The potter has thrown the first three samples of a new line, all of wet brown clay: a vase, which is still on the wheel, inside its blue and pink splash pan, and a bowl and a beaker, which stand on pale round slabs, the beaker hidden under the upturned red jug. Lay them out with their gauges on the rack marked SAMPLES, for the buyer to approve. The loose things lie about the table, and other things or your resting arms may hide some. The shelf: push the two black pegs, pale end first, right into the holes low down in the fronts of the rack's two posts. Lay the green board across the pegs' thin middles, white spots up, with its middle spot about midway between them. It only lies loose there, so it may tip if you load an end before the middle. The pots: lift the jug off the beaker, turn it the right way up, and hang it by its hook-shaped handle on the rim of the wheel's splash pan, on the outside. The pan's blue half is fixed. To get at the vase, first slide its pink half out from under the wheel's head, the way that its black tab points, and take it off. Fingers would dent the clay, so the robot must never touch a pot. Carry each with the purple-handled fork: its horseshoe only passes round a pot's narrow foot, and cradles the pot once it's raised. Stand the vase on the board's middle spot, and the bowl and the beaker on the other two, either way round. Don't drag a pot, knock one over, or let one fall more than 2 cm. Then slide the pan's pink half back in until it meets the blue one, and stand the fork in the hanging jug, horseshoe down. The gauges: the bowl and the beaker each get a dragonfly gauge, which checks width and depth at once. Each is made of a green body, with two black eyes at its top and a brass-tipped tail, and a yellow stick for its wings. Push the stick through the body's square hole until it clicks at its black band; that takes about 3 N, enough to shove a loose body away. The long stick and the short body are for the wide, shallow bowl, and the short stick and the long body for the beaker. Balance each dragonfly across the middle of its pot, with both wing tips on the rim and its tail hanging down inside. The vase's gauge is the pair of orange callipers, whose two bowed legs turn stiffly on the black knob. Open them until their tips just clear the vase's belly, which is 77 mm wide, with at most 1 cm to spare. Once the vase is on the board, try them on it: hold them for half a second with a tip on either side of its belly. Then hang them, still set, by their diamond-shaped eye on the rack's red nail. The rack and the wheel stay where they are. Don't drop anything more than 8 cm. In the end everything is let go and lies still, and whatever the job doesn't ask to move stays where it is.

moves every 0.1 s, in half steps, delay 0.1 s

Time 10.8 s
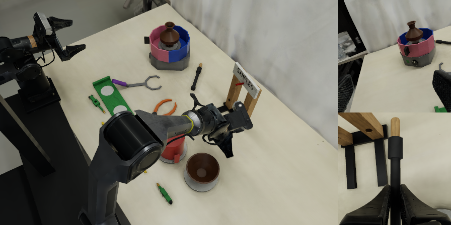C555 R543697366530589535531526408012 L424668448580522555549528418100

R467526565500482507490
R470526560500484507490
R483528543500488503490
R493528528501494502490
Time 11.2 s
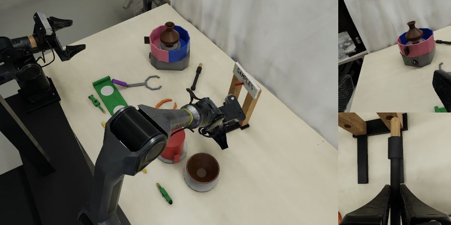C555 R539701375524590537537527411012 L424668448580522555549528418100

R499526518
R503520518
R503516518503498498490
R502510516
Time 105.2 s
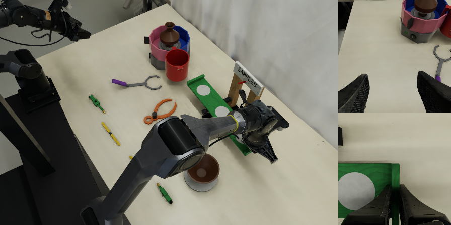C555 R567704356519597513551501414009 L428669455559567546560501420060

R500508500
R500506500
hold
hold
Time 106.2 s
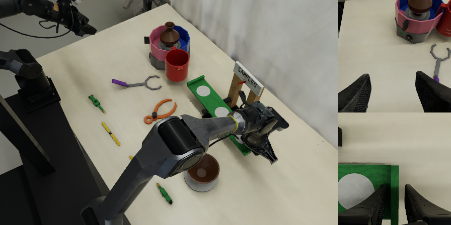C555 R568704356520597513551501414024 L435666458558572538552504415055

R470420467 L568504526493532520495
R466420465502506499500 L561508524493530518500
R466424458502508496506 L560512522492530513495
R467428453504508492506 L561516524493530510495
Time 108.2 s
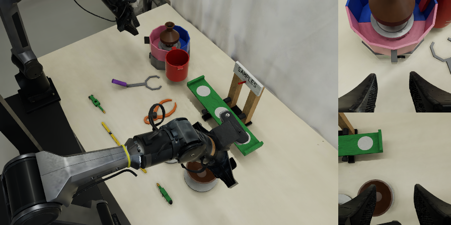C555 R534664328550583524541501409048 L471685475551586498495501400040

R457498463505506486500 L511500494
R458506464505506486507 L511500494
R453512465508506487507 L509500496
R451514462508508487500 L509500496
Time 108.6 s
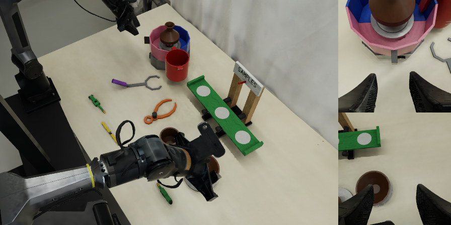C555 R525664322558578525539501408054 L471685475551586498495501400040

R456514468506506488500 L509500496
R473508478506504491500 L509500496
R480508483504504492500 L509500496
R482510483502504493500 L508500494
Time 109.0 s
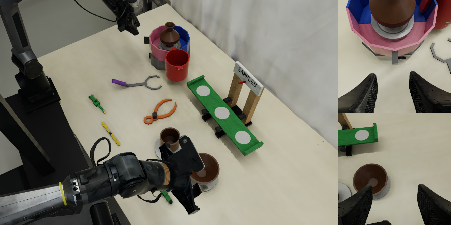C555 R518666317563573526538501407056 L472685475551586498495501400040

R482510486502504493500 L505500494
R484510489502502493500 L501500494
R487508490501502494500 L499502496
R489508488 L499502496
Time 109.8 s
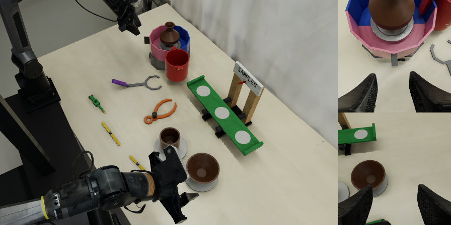C555 R513669314568568527536500407056 L473685475551586498494501400040

L499502496
hold
hold
hold
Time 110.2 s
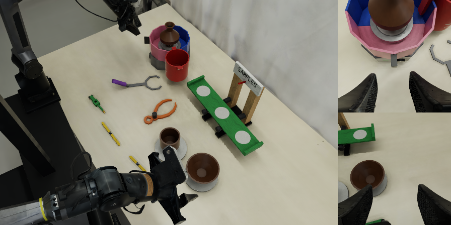C555 R512669314569568526536500407056 L473685475551586498494501400040

L509520496
L517536492
L515536494
L517534500
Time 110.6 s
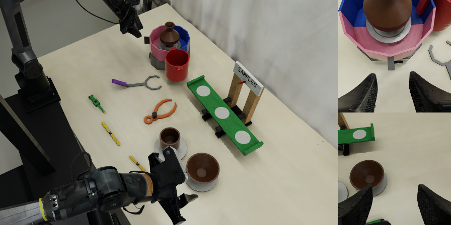C555 R512669314569568526535500406056 L475688473551586496493499400040

L517528502
L516526505
L515520506
L515516506
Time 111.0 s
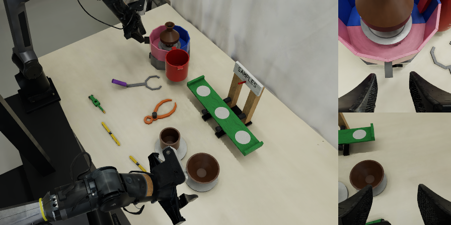C555 R512669314569568526535500406056 L477693473551586495493498400040

L513510508
L513508508
L513508508
L514508509
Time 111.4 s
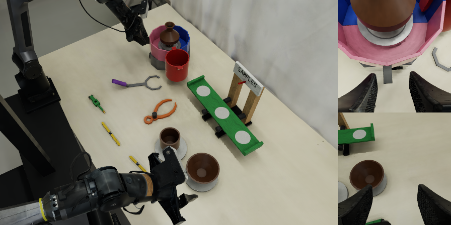C555 R512669314569568526535500406056 L478696472550586495493498400040

L510504510
L507500510
L504496509
L504496509
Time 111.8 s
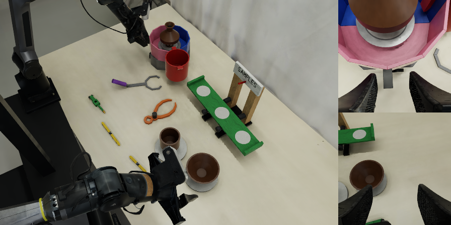C555 R512669314569568526535500406056 L479697472550586495493498400040

L504496509
L504496509
L504496509503500498460
L503496508503500498460
L503496508503500498476
L502498499500500500491
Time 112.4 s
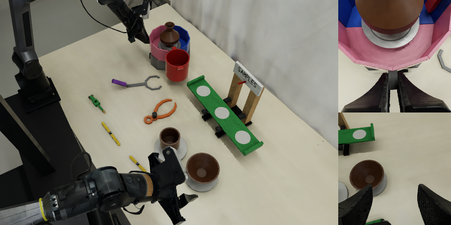C555 R512669314569568526535500406056 L480697474551586497494500400010

L502496499500500500491
L502496499499500498490
hold
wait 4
L490490503
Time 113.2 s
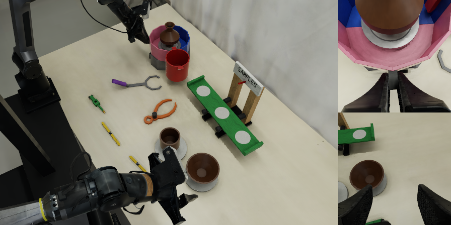C555 R512669314569568526535500406056 L480697474551586497494500400010

L478484507
L458488507
L441490505
L431494505
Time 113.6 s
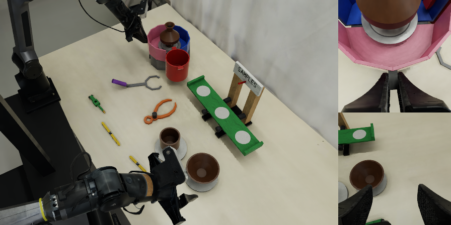C555 R512669314569568526535500406056 L477697474551586496493500400010

L430494503
L424484512500494500490
L420476520501490502490
L434476520501490502490
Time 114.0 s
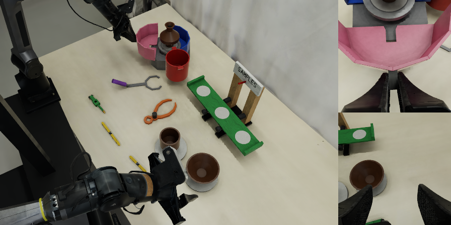C555 R512669314569568526535500406056 L465696475551586496494499400010

L447496535501482502490
L453518553501474502490
L457528563500470503490
L457534565500466503490
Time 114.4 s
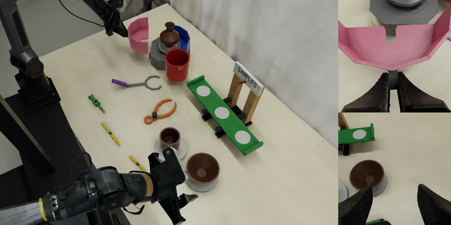C555 R512669314569568526535500406056 L458695481552586501504499400010

L459534556500468503490
L462530546502470503490
L467526535502474503490
L472522526500480503490
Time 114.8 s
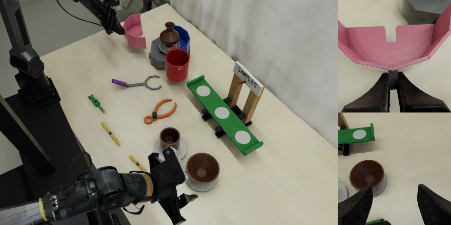C555 R512669314569568526535500406056 L452699490550586510520500402010

L480524517500488503490
L486524511500492503490
L488526507500494503490
L488524504
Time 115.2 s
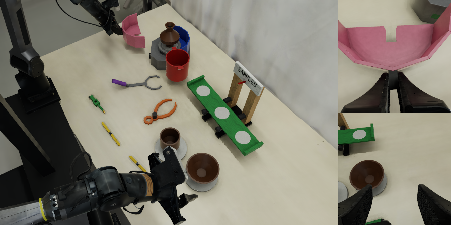C555 R512669314569568526535500406056 L451702493549586513525500403010

L488524504
L488524504
L488520504
L487514502
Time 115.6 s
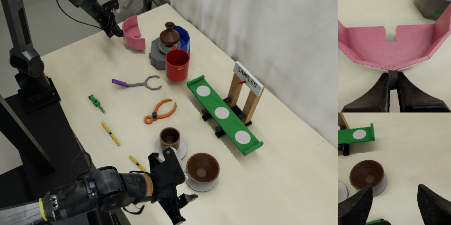C555 R512669314569568526535500406056 L451705493549586513525500403010

L488510501
L488508501
L490508500
L490506500
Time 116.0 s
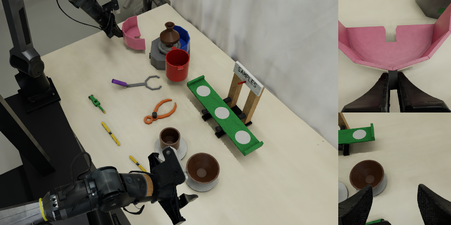C555 R512669314569568526535500406056 L450706493549586514526501403010

L490506500
L490506500
L490506500
L490506500
L490506500
L493504500
L496502501
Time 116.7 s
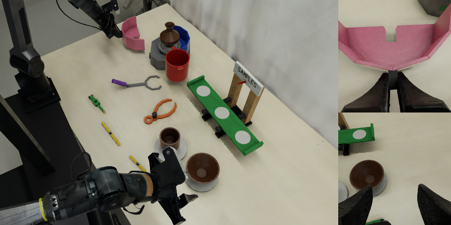C555 R512669314569568526535500406056 L450707493548586514527501404010

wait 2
L497508500
L498514501
L498518501
L500518500499498498490
L501516502
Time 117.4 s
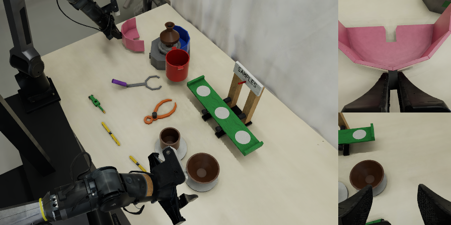C555 R512669314569568526535500406056 L449709494548587514527501404010

L500514500
L500512500
L500508500
L500504500
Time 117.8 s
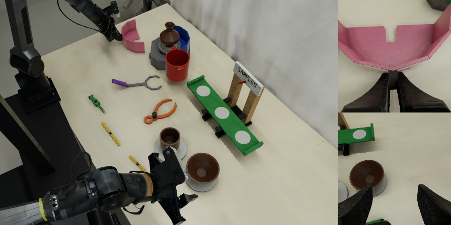C555 R512669314569568526535500406056 L449711494548587514528500404010

hold
hold
L502502499500500500524
L502502499500500500524
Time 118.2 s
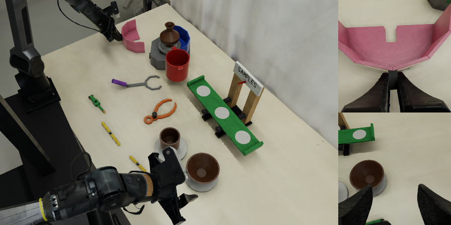C555 R512669314569568526535500406056 L449711494548586514528500404013

L500502497500500500517
hold
hold
hold
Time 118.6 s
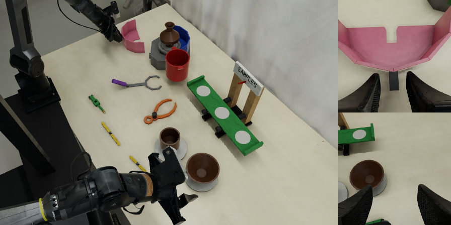C555 R512669314569568526535500406056 L449711494548586515529500404033

hold
L490486490497502502500
L480468483496504501500
L473448455487500500500
L473434428478496497500
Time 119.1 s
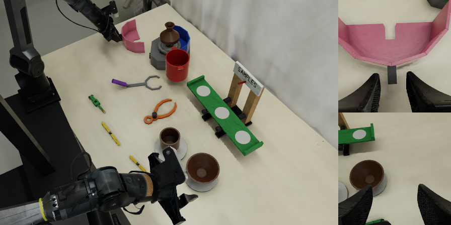C555 R512669314569568526535500406056 L447709492548587513528499404033

L491450412471492495500
L504472406466492495500
L513490415469492496500
L515494411469492496505
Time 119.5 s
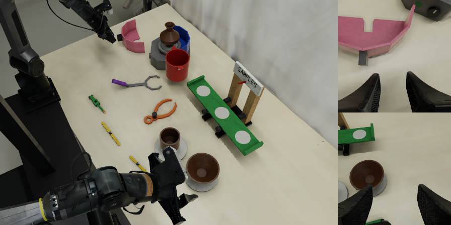C555 R512669314569568526535500406056 L445702480549587503533485407033

L513494408468492497505
L512492420470490497500
L508492418469490499500
L508490414467490500500
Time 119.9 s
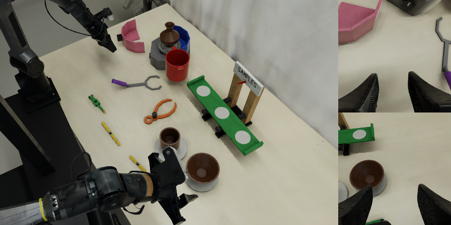C555 R512669314569568526535500406056 L447702467550586491538470413037

L505490421472492499500
L503490418470492500505
L499490416468490501505
L499490423471492502500
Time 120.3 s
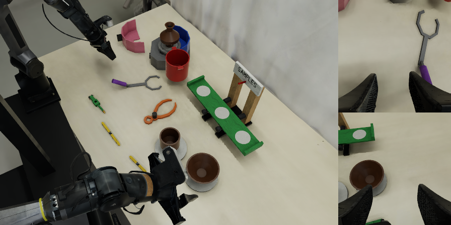C555 R512669314569568526535500406056 L447702455550585481543457421040

L500492430471492502500
L498494438477492503500
L498494444478492501500
L498494451483494500500
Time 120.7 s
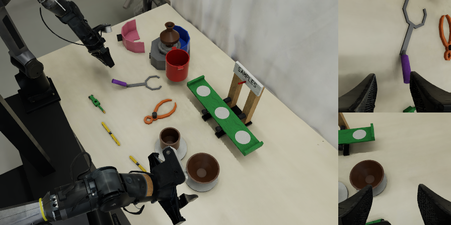C555 R512669314569568526535500406056 L446702444549582472549447430041

L502494463487496500500
L507498472492498499500
L510502480
L510506483
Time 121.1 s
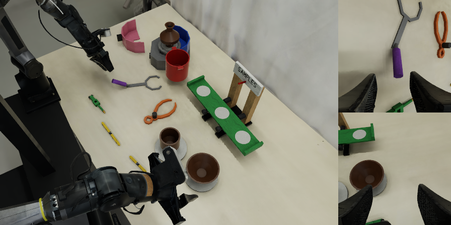C555 R512669314569568526535500406056 L446702439549581468551443436041

L509510486497500500500
L508514487
L508516487
L506512491
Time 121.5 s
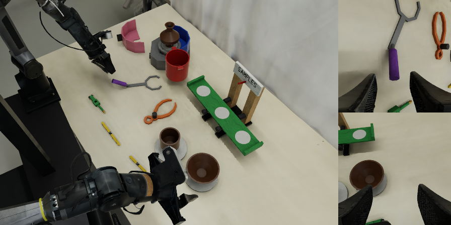C555 R512669314569568526535500406056 L447704437550580468552442437041

L502506493
L501502494
L501502494
L501502494
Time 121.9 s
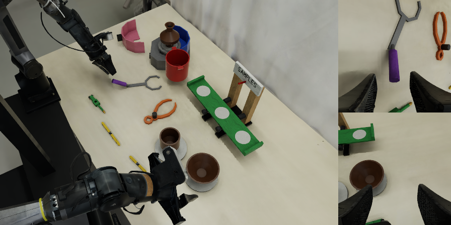C555 R512669314569568526535500406056 L448705437550580468552442437041

L499502496
L499502496
L499502496
L499502496
L499502496
L499502496
L499502496
L499502496
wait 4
L512516489
L522528483
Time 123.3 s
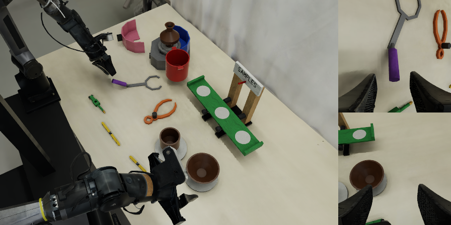C555 R512669314569568526535500406056 L448705436550580467551442436041

L522528486
L520526493
L518524494
L516522495
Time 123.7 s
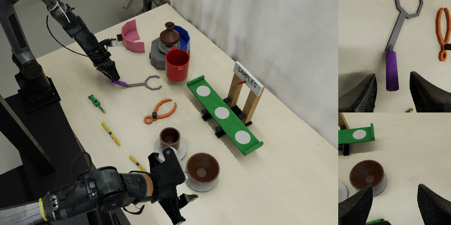C555 R512669314569568526535500406056 L451710433549580467551442437041

L515518496
L513516498
L512512499
L512510499
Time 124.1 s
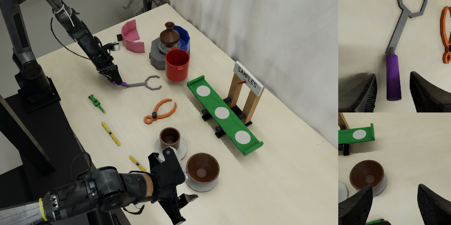C555 R512669314569568526535500406056 L453713432549580467552442437041

L512510499
L512510499
L511506502
L508502504
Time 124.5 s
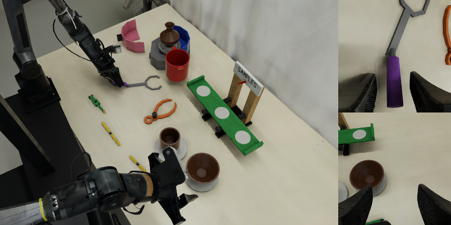C555 R512669314569568526535500406056 L454715431549581467552442437041

L508498504
L506496505
L506496505
L506496505
L506496505502500496460
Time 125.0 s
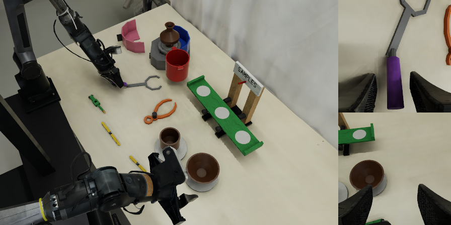C555 R512669314569568526535500406056 L454716431549581467552442437041

L506496505502500496460
L506496505500500497474
L505498504500500500485
L505498504500500500485
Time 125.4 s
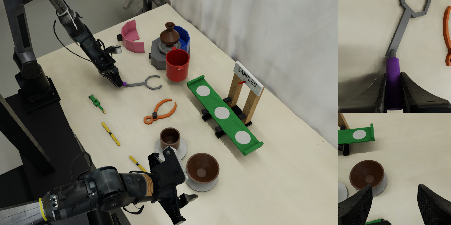C555 R512669314569568526535500406056 L454716431549580467551442436015

L505496504502500499485
L505496504
L505498504
L504496502
L505496504
L505498504
L505498504
L505496504
L505496504
L505496504
L505496504
L505496504
L504498502
L502498503
L505466506500500497490
L504436509500500493490
L474412515495496486490
L442400516491494482490
L429406539491488479490
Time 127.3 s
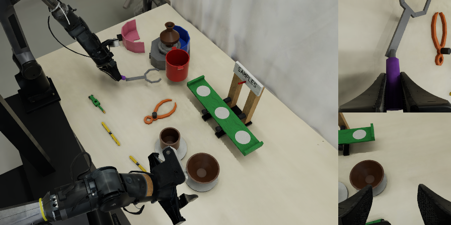C555 R512669314569568526535500406056 L453706434553578468550440437015

L429418559494486479490
L449438571498490494490
L467452573500498510490
L480460570499502518490
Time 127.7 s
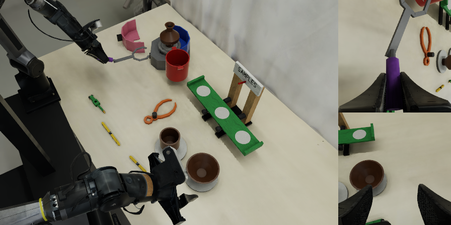C555 R512669314569568526535500406056 L443694444561573471550435442015

L508472564502502519490
L530486553502500516490
L543496543502500513490
L542504529500498507490
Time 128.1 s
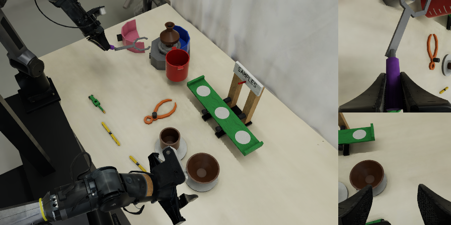C555 R512669314569568526535500406056 L445690455554579472555442441015

L537508519
L532510513
L528508511
L526504511
